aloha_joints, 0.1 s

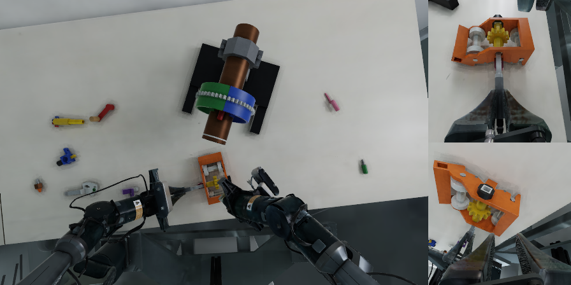R joints 45 91 -40 43 38 64, 144 -40 94, -9 45 -89, -80 -56 -20, 31. L joints -21 95 -18 84 -38 -31, 171 97 50, 9 -68 -73, -98 -18 4, 12. Camera 296 -17 696, 2 1 -100, -5 -100 -1
[-0.363, 1.658, -0.307, 1.466, -0.668, -0.540, 0.12, 0.788, 1.587, -0.700, 0.752, 0.663, 1.125, 0.31]

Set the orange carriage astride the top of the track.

[-0.363, 1.658, -0.307, 1.466, -0.668, -0.540, 0.00, 0.758, 1.612, -0.680, 0.831, 0.651, 1.249, 0.31]
